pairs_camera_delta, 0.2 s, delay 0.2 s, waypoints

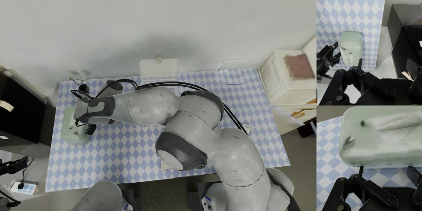R -359 109 944, -54 56 62, -5 -76 65, 87. L -524 200 660, -6 -8 100, -99 11 -5, 88. Camera 950, 0 -41 -91

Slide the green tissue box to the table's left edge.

R: position x=-48 y=+3 z=+20 rotation rx=-0.2 ry=+0.6 rz=-0.6 grip=-1 | L: position x=+1 y=+0 z=+0
